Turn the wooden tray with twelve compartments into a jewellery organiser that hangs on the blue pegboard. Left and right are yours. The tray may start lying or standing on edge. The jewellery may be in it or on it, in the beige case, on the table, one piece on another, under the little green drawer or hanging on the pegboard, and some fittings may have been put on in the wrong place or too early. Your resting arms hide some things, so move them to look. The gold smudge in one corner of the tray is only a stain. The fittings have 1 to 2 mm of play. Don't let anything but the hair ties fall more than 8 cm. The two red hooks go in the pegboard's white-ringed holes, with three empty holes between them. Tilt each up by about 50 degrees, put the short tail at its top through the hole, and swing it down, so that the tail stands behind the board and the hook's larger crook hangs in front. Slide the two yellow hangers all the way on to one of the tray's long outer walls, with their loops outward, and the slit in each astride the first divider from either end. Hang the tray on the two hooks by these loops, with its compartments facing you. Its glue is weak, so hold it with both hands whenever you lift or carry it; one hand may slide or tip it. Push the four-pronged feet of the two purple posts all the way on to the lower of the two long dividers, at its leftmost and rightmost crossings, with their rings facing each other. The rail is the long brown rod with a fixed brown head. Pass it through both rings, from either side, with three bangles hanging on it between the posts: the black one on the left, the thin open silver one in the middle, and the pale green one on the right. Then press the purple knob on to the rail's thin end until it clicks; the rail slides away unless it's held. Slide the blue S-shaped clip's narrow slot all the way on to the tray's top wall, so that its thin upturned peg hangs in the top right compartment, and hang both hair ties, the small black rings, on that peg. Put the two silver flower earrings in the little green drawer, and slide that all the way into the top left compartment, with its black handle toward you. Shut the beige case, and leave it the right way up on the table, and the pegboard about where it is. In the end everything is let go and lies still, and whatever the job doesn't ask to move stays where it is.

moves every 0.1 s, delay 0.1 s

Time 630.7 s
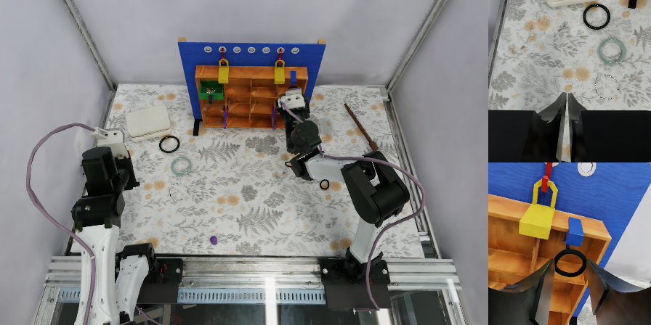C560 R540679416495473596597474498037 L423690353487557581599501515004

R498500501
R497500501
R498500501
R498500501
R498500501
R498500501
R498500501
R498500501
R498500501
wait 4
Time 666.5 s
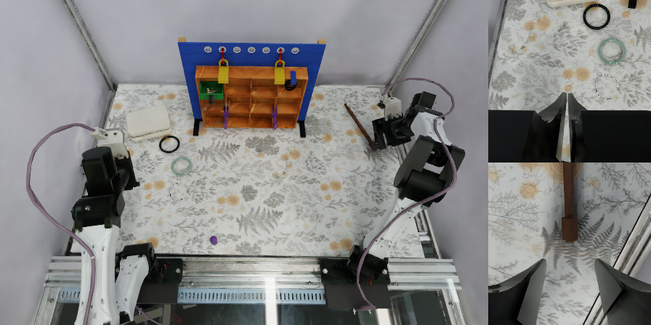C560 R625731401485588545595500532057 L423690353487557581599501515004

R499502497
R498509502
R497515507498498500500
R496521510
R497520513
R500512516
R504502516504500498500
R505500515504500497500
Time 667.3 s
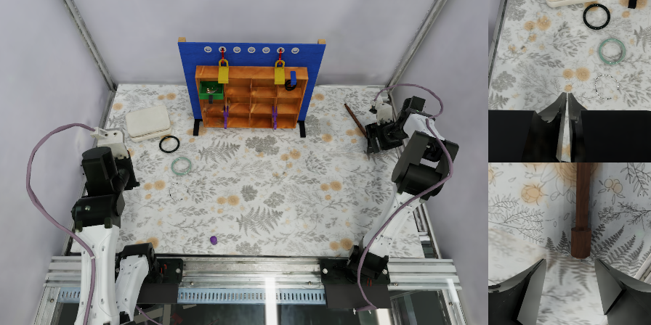C560 R622741402482590540594504534057 L423690353487557581599501515004

R505500514504501498500
R505500514504501498500
R505499514504501498500
R504499513504501498500
R504499514504501498500
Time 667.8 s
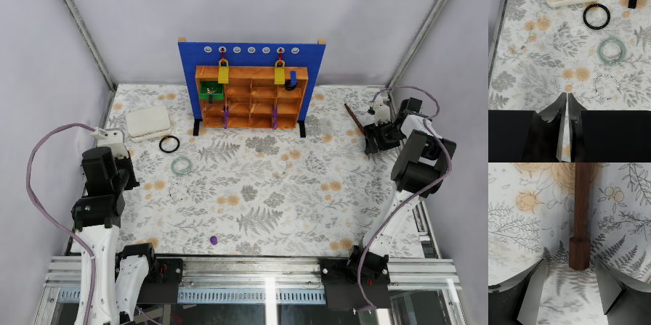C560 R622743404482590540594503535057 L423690353487557581599501515004

R503500512503501498500
R503500510503501498500
R503499508
R503499507
R503500506
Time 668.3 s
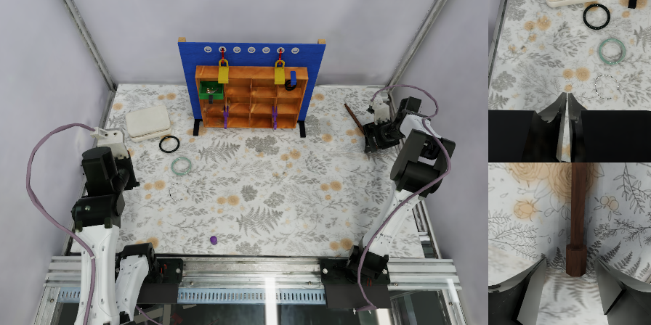C560 R622743406482589542594502535057 L423690353487557581599501515004

R503500505
R503499505
R503500505
R503500505
R503500505
R503500505
R503499505
R503499504
R503499503
R503499503
R503500502
R503500502
R503500502
R503500502
R503500502
R503500502
R503499502
R503499502
R503500502
R503499502
R503500502
R503500502500501499460
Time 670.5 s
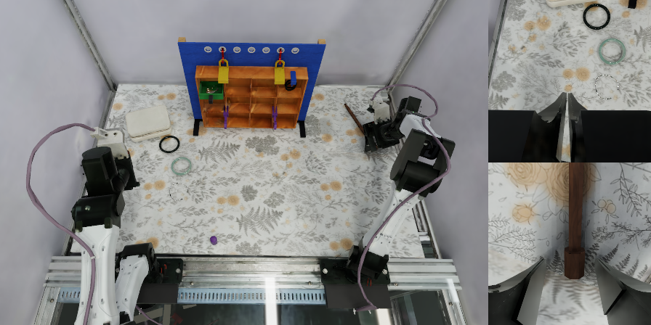C560 R623743407483588543594502535057 L423690353487557581599501515004

R503499502500501499460
R502499501499501499464
R501499499499501500489
R501499499499501500490
R501499499499500500490
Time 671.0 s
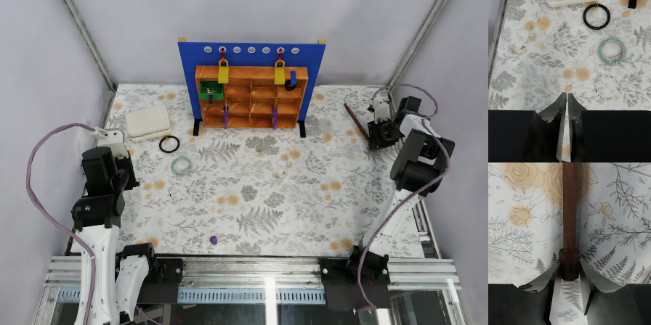C560 R623743407483588544594501535020 L423690353487557581599501515004

hold
hold
hold
hold
hold
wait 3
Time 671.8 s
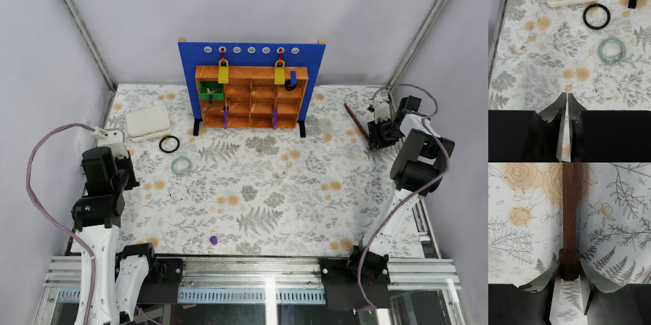C560 R623743407483588543594501535020 L423690353487557581599501515004

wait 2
R501490499 L503498512499504506500
R501480499 L506496525498508511500
R501466501501498499490 L509494535498510515500
R502454504504496498490 L511489541500512517500
R502449504505495498490 L508483539503510517500
R500448503509490496490 L511480540505510518500
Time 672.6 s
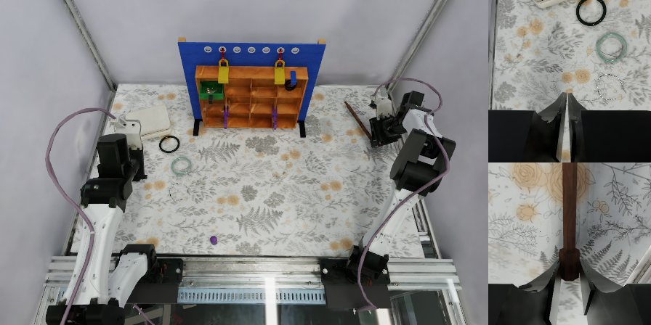C560 R623737408482589541593502536020 L428694363490563577599514501004

R498447502512486496490 L515479542506511519500
R497451501513486496490 L515481538506510517500
R497455504516484496490 L518485537505510517500
R497462505517483495490 L520486537505509517500
R497468504516484495490 L521485535506509516500
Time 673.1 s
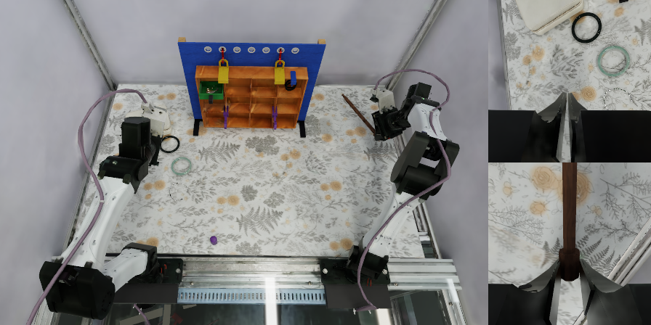C560 R622727408478586546587496550020 L435694375490562578593533486004

R498474503517484495490 L525487536506509516500
R499476505518483494490 L527489534506509516500
R500477506519484494490 L529488533506509516500
R500476508520484494490 L533490532507510516500
R500476509521484493490 L533492529507509516500
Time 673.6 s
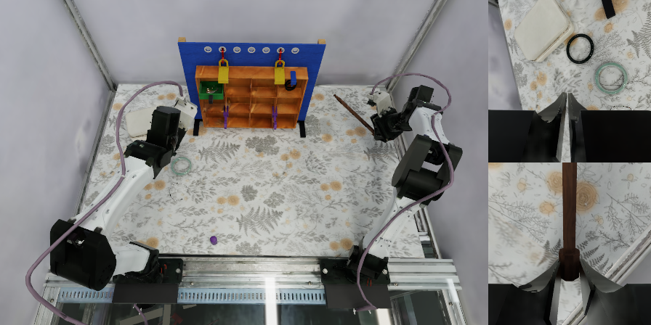C560 R620726407473582550576487563020 L447696386491560579582549472004

R499476509521484493490 L535492528507509515500
R499477508521484493490 L538493527507509515500
R498477508521485492490 L539494525508509515500
R498477507521485492490 L541496523508509515500
R499477507519488494490 L529493517507506511500
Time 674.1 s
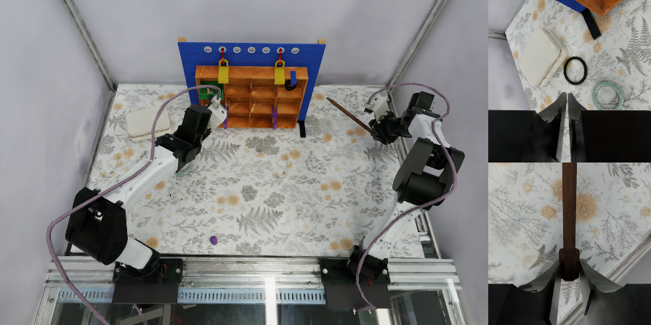C560 R619726407468577555564474573020 L462700393493557582566564461004

R499476507519488494490 L530493515507505510500
R499477506520488493490 L532493513508505510500
R497479504520487493490 L541496514508507512500
R498478504518489494490 L534497511507506509500
R498476506519489493490 L532499509507505510500
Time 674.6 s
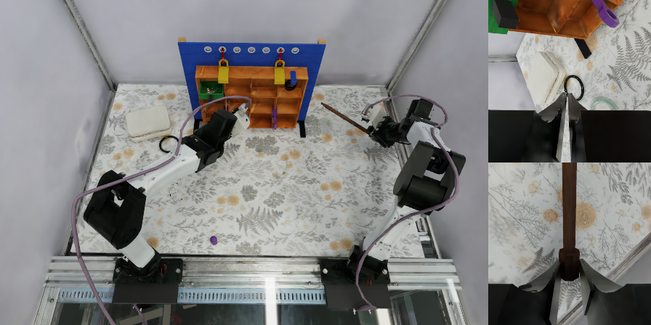C560 R617726407464572560553463576020 L476704397494554584552573456004

R497476506519489493490 L533498507508505510500
R495478503520487492490 L541500507508506511500
R496477504518490493490 L535499505507505509500
R495477504519489493490 L533500503507505509500
R495477504519489493490 L533499501508504509500
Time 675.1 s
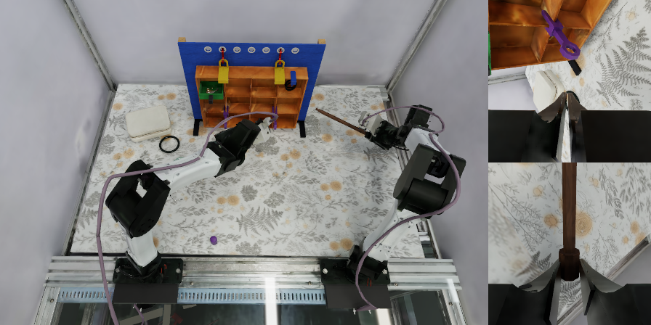C560 R615726407461567563541451577020 L488709397496551586538580454004

R493477502521488492490 L540501500508505510500
R495477503518490493490 L534501500507504508500
R494476503519490493490 L532503497507504508500
R493475504520489492490 L531503495508504509500
R489477501521488491490 L538504493508505510500
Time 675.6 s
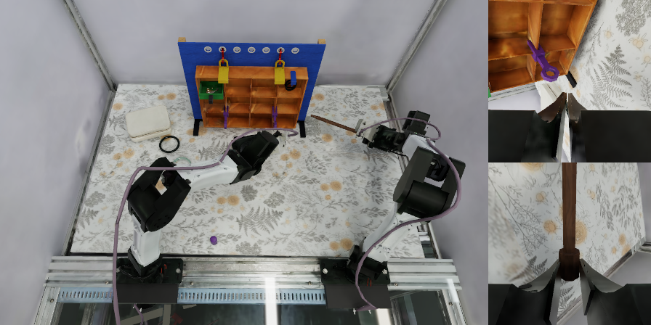C560 R613726406458561567529439574020 L500714396498547588525586455004

R491477502518490493490 L533503494507505507500
R489476504518490492490 L532504491507504508500
R488474505519490492490 L530504490508504508500
R484476502520488491490 L535507487509504509500
R485477502518490493490 L530506488507504507500
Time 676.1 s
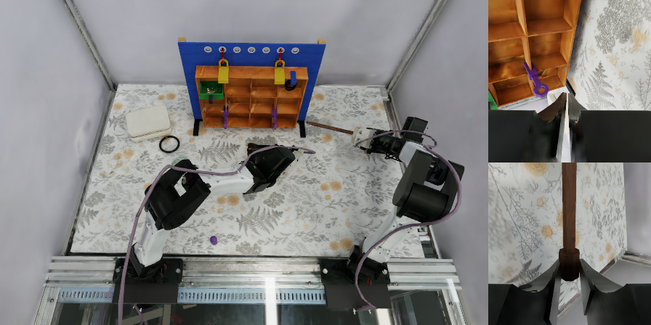C560 R610726405456557570518429569020 L514720391501543590510590457004

R479476507519489493490 L529506486507504507500
R476476510519489493490 L526504487508503507500
R473476510519489493490 L527503487509503507500
R475476509518490493490 L527505485508503507500
R483475507515493494490 L518502489506501505500
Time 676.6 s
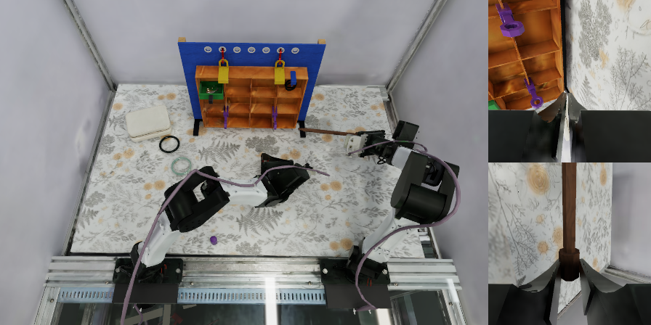C560 R603726407452552571506421561020 L524727385505540592497592460004

R485475507513495496490 L514498492506500503500
R486476507511496497490 L511495494506499502500
R485478506510497498490 L511496493506500502500
R486480504509498498490 L511499492505500502500
R489482503508499499490 L510499492504500502500
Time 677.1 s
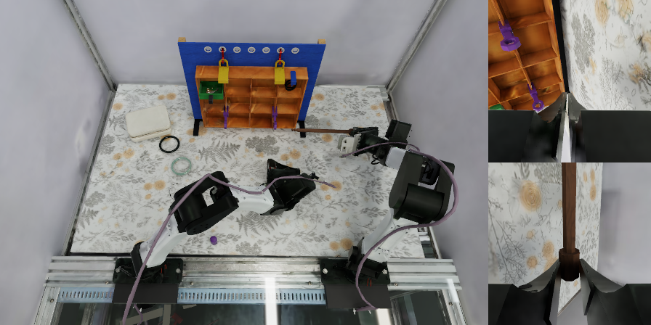C560 R598724410450548572501417556020 L528729382506537593492593463004

R491483503507500499490 L509499493504500502500
R492482503507501499490 L509498494504499502500
R492483503506501499490 L509498494505499502500
R494484502506501499490 L508497495504499502500
R498484502506502499490 L505496496504499501500
